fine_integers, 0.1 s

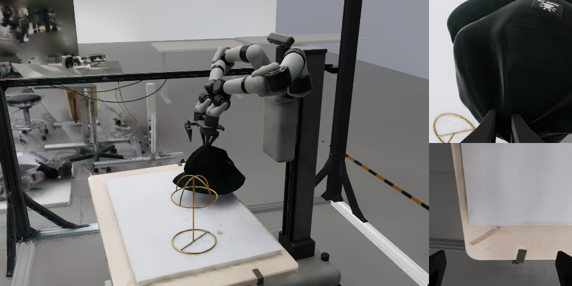R 306 -180 193, 2 0 -100, 100 0 2, 89. L 359 76 252, 20 -3 -98, -97 -16 -19, 11. Camera 906 1706 891, -32 -88 -34, -94 34 0
30579,-18020,19255,22090,22144,204,8918,35883,7578,25168,-22989,19664,-2629,1097

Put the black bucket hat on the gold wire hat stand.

30579,-18020,19255,22091,22144,204,8918,36166,7414,25738,-23084,19511,-2764,0
